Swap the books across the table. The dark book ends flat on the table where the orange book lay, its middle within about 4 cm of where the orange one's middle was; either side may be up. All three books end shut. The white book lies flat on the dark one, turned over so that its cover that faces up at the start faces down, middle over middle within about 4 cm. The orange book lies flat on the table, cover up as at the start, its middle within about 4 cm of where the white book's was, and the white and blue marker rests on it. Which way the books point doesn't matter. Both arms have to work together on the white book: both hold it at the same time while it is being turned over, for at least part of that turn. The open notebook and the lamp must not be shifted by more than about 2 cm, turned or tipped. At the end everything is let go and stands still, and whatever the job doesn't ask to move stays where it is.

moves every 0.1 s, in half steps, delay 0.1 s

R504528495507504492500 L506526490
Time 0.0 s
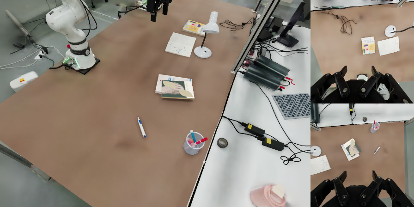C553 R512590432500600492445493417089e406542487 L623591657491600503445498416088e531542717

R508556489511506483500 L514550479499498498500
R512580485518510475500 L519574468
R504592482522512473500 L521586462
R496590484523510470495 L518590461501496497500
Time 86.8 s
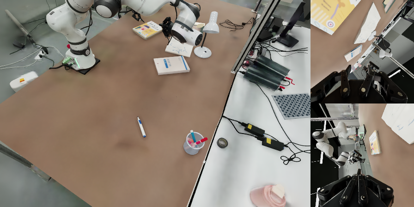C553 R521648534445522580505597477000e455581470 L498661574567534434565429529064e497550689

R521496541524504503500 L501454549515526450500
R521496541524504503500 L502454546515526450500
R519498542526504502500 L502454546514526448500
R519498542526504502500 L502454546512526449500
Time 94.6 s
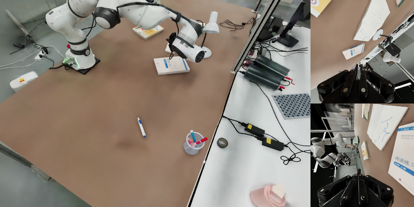C553 R534663512461531587508595470000e457591462 L514654561556551434581450530014e508547692

R530538449492504493500 L512538458493466542508
R530540449492504493500 L515538459493466542500
R532542449492506493500 L514538457492466540507
R532542449492506493500 L514536457492464540500
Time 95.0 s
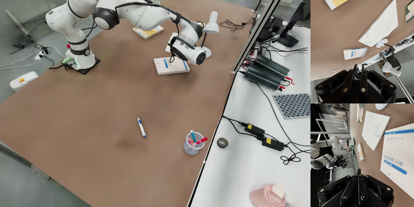C553 R537667504465538585509592463000e456591461 L516657558554560441584469545022e509549689

R532542449491504491500 L513536460491462539507
R530542449491504491500 L510536459491462539500
R531542450491504491500 L510538459490462537508
R531544450493504490500 L510538459490462537500
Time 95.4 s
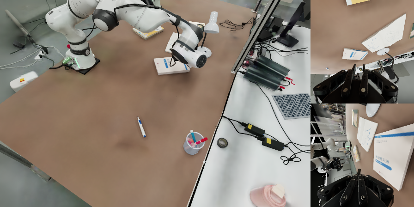C553 R541672496469545584509589456000e456593459 L518660555552567447578487561029e510551685

R531544450493502490500 L513538460490460537507
R530546449493502490500 L513538460489460535500
R531548450494502492500 L513538460489460535507
R531548450491504491500 L513540460489460535500
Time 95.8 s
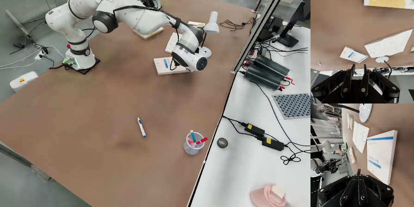C553 R544676488474551582510586450000e457595458 L520662552549573453566503575036e512553682

R531550450491504491500 L513540460488458533508
R530550453491504491500 L514540461488458533500
R528550454491502491500 L514540461488456533507
R526552455491502491500 L514540461488456533500
